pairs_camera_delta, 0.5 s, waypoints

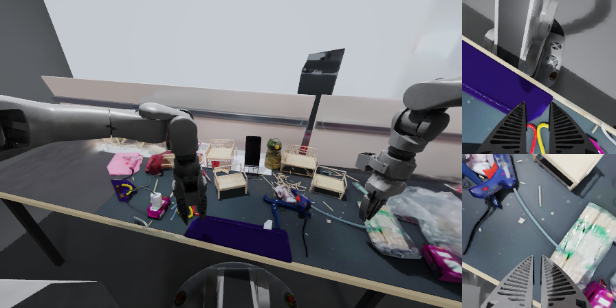R 454 209 627, -1 86 50, 96 -13 25, 13. L -126 219 636, -1 87 50, -95 14 -26, 44. Base. Camera 594, 1 -87 -50

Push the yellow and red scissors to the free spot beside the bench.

R: position x=+0 y=+0 z=+0 rotation rx=+0.0 ry=+0.0 rz=-0.1 grip=+1 | L: position x=+0 y=+0 z=+0 grip=+1 | base forward=+24 left=+3 turn_left=+0.6
